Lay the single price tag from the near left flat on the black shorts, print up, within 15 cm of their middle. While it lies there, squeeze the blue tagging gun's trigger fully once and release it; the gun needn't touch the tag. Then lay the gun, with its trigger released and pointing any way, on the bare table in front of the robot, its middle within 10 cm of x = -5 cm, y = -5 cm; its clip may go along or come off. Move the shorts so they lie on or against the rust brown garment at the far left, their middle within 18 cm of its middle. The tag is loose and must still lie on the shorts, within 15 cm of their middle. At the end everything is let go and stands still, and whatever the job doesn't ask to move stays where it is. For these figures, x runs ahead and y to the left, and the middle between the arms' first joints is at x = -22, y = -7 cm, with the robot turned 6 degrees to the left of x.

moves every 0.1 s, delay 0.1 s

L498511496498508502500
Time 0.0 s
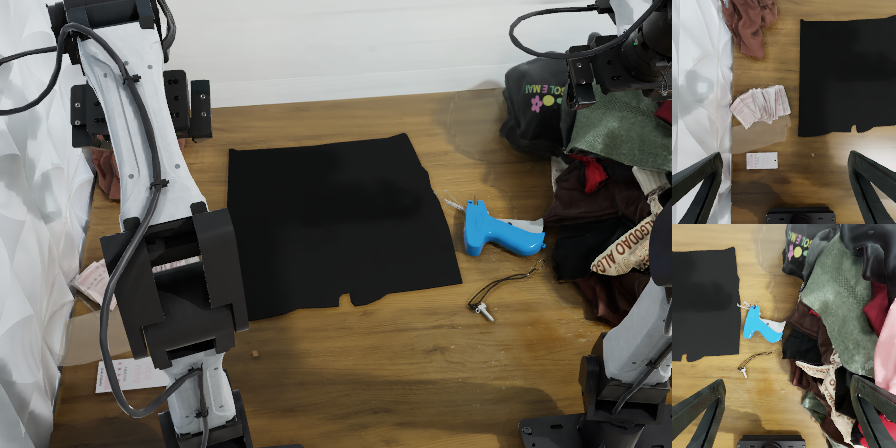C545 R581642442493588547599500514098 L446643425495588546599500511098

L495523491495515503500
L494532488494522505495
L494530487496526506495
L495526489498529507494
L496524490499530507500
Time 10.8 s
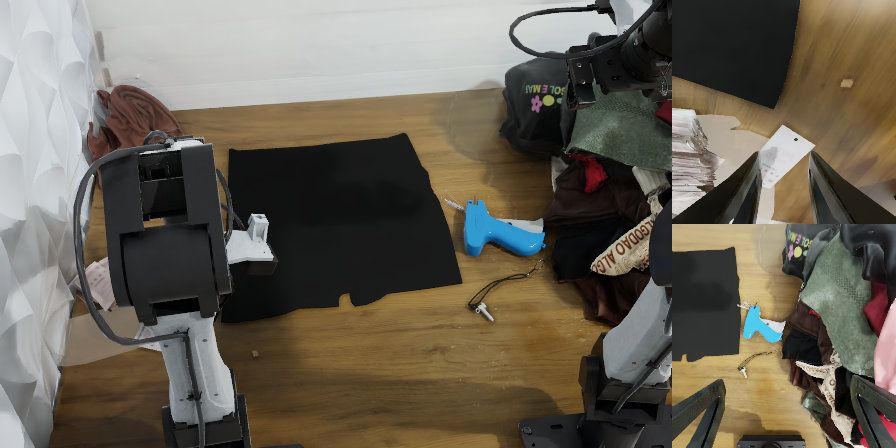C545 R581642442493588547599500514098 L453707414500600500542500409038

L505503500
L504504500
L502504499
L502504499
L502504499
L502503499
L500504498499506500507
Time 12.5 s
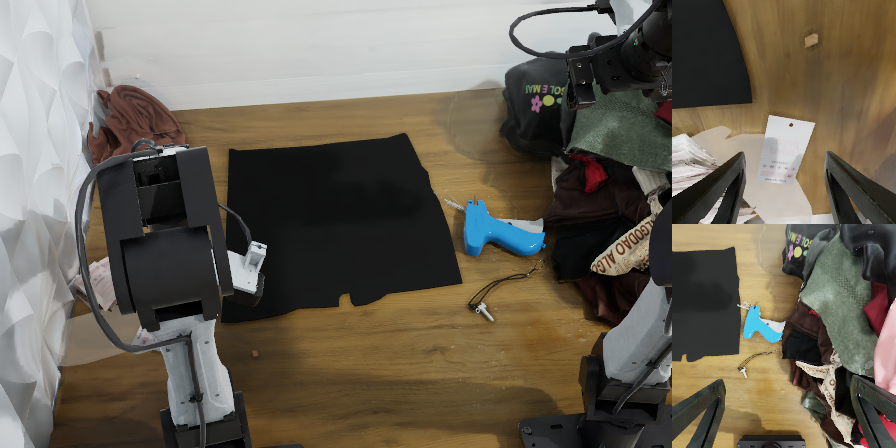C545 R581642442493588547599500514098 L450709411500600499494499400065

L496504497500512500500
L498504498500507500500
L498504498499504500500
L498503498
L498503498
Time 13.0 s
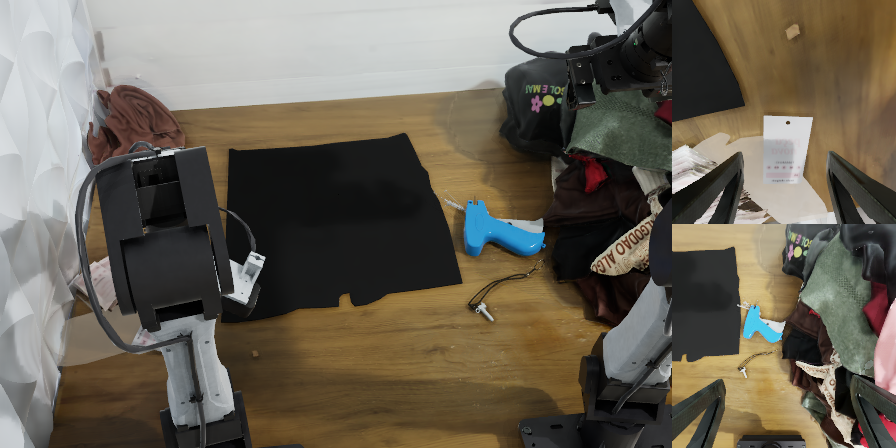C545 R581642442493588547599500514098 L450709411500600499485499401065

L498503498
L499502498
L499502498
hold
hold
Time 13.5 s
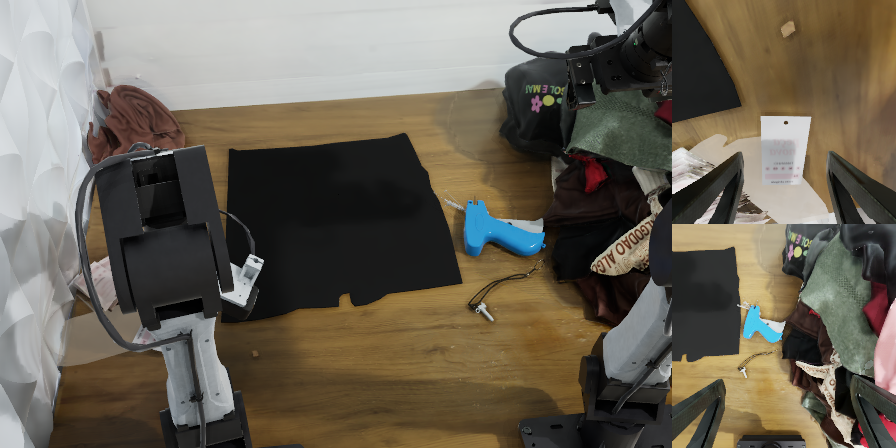C545 R581642442493588547599500514098 L449710410500600498483498401065

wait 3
L501508499502501500500
L502515499504502499500
L503515499504502499500
L502512505505502499500
L501509509506501500500
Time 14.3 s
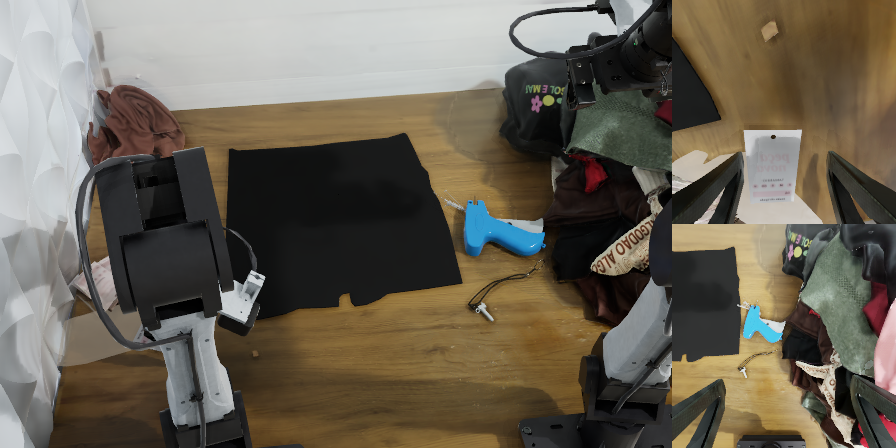C545 R581642442493588547599500514098 L450715408500600498482498402065

L501509508505501499500
L502508506504501499500
L502507506503501499500
L503507506503500498500
L503508505
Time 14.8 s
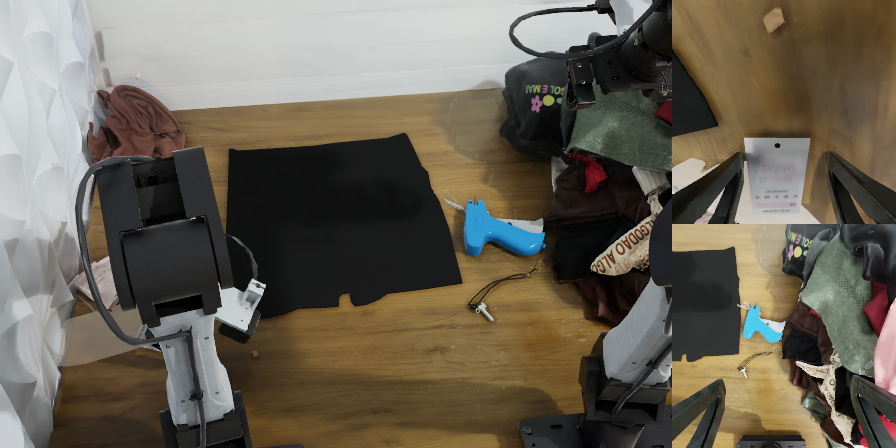C545 R581642442493588547599500514098 L449718408499600501482501402065

L503508504
L503505504
L503504504
L503504503
L503504503
L503504503
L503504503
L503504503
L503504503
L503504503
L503504503
L503504503
L503504503
L503504503
L503504503
L503504504503500498500
L504505506506500497500
L504505506506500497500
L504505505505501497500
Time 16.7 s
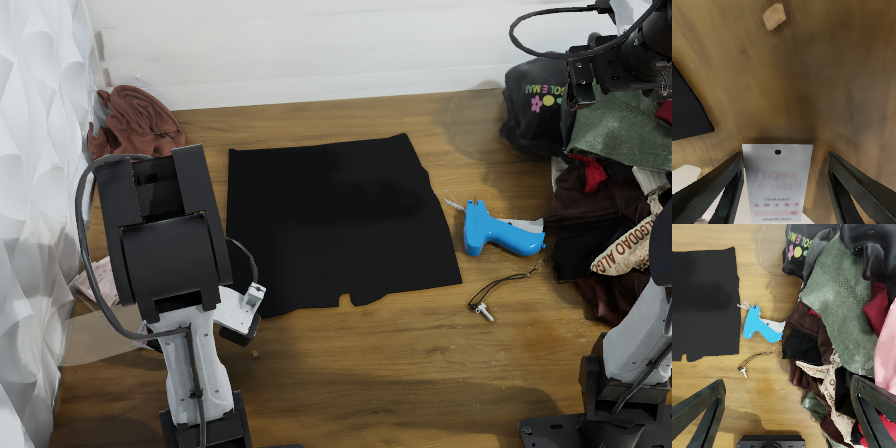C545 R581642442493588547599500514098 L449720409500600502482502402065

L504505505504501498500
L504505505504501498500
L504505505504501498500
L504505505504501498500
L504505505504501498500
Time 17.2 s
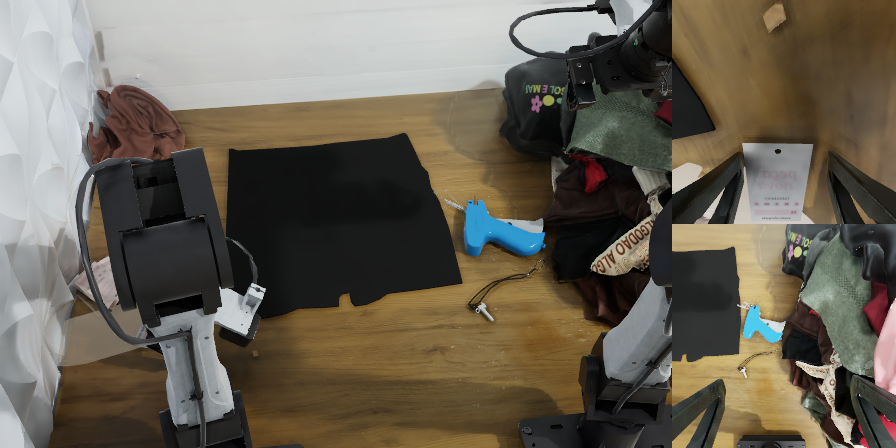C545 R581642442493588547599500514098 L449720409500600503482503402065

L504505505503501498500
L503505505503500498500
L504505505503500498500
L504505505503500498500
L504505505503500498500
L504505505503500498500
L503505505502500498500
L503505504500500498500
L503505503498500499500
L503504502497500499500
L503504502498500499476
L502504502499500500476
L502501504500500499487
L503501504500500499493
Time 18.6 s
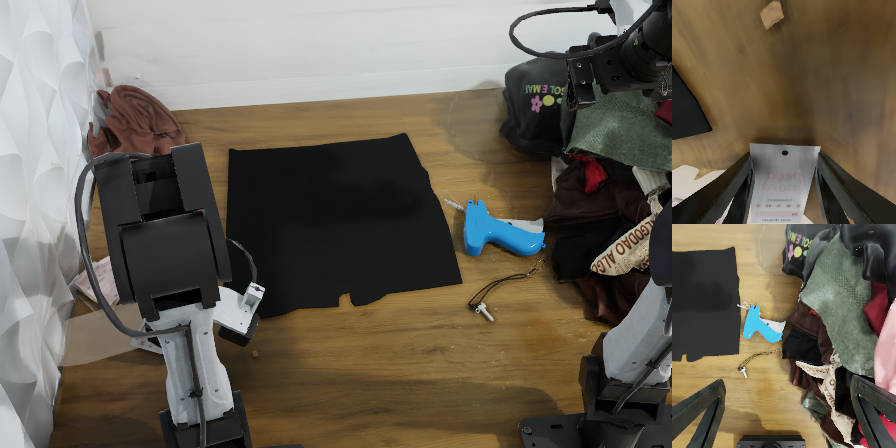C545 R581642442493588547599500514098 L449720408500600500482500402049

L502501504500500499493
L503501505501500499493
L502501505
L502501505
L502501505
L502501504
L502501504
L502501504
L503501504
L503501502
L503501502
L503501501
L502501501
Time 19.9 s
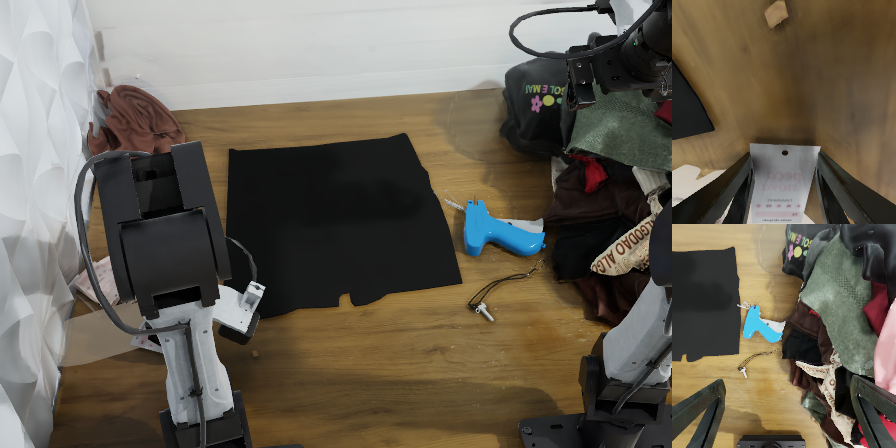C545 R581642442493588547599500514098 L449720409500600500482500402049

L502501501
L502501501
L502501501
L503501501
L502501501
L502501501
L502492501499501500490
L502484501
L502475502
L501468500498500500490
L501473498
L501480496
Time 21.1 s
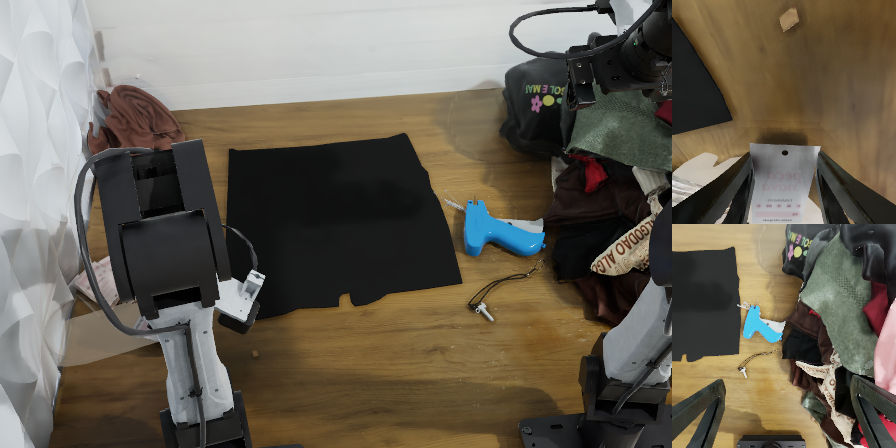C545 R581642442493588547599500514098 L449715411500600500481500402049

L502487493
L501489494
L501489496
L500491499
L499494500
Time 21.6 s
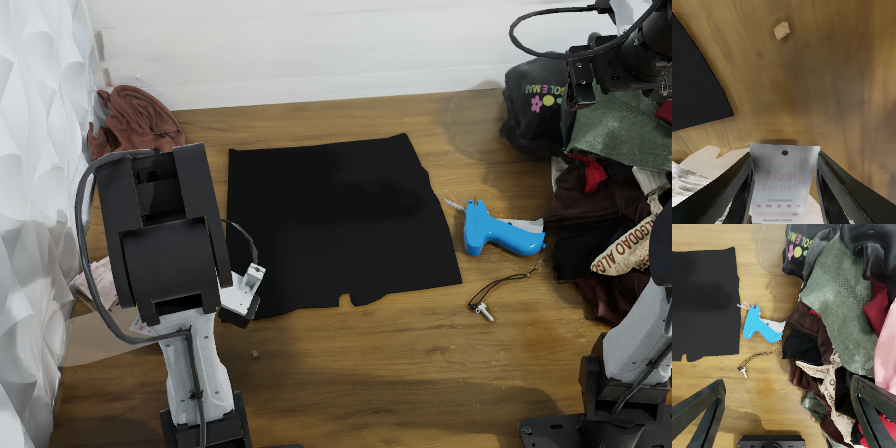C545 R581642442493588547599500514098 L450712409501600498481498402049

L499498500
hold
hold
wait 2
R489509498502493503500 L510493504500498494490
R479518495505486506500 L522486506499496486490
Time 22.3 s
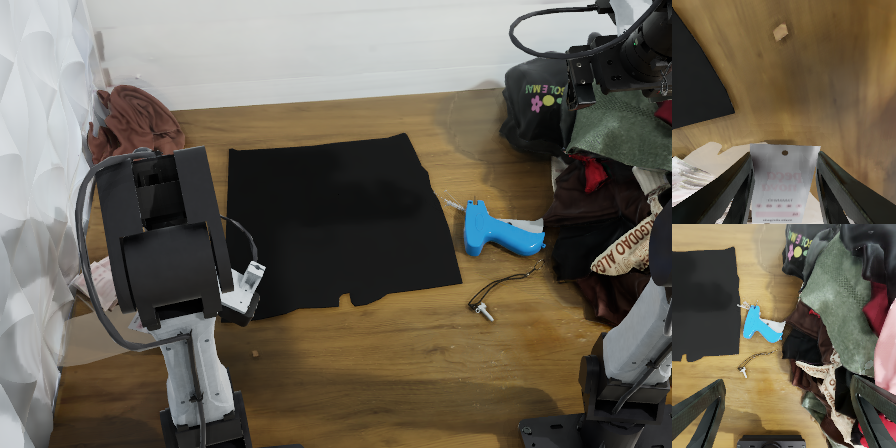C545 R581643442493588546599500515098 L450711409501600498482498402049

R469524493508480509500 L533480508498495480490
R464519496512476511500 L541480506497494475490
R461514500515474512493 L545483502494494473490
R459514503516473513493 L547484500493494471504
R458515502516473513494 L548485501492494471500
